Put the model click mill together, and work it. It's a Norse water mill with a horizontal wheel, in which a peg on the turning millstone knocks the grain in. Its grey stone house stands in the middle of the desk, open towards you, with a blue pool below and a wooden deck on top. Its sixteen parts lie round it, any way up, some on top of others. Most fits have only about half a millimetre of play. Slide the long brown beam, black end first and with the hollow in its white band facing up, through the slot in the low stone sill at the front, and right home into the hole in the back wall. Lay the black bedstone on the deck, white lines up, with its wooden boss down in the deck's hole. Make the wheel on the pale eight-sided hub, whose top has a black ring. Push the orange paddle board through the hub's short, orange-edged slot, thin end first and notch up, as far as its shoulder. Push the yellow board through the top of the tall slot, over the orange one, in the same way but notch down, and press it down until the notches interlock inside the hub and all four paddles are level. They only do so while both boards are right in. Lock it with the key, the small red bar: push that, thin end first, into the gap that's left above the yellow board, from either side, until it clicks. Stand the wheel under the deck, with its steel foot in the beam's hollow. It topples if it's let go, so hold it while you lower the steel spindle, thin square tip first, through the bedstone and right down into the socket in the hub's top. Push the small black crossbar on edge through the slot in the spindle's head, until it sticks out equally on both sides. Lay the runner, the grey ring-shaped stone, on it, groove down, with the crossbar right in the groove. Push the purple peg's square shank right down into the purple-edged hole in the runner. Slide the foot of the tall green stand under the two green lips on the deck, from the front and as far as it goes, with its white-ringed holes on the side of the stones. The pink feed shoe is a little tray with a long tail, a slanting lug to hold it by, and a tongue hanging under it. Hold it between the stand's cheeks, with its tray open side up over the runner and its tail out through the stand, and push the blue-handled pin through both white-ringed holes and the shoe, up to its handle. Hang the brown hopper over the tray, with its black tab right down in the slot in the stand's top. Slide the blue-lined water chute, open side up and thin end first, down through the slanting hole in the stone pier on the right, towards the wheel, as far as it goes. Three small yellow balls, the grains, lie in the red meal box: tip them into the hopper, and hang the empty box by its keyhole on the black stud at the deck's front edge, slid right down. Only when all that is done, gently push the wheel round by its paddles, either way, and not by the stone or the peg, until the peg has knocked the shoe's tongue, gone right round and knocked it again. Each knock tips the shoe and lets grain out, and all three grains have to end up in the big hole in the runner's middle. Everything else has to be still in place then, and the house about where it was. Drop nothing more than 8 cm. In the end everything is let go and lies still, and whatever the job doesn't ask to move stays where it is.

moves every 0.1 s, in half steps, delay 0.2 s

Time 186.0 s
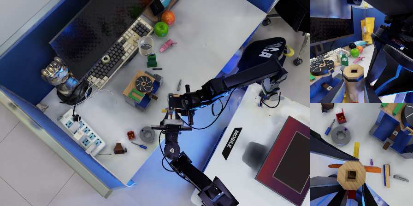C574 R519786324451587498494499600020 L514781324502498600600503498026

hold
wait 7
R513486498500500497500
R524470497498500496500
R532462497498498493500
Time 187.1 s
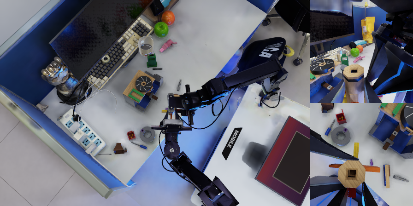C574 R519785324451587498494499600020 L514782324502499600600502498026

R540468501499498489500 L497496500
R539510522509490478500 L487496485503492503490
R535546542517480472500 L477498471504486504490
R525562547523472469505 L474498463504484504490
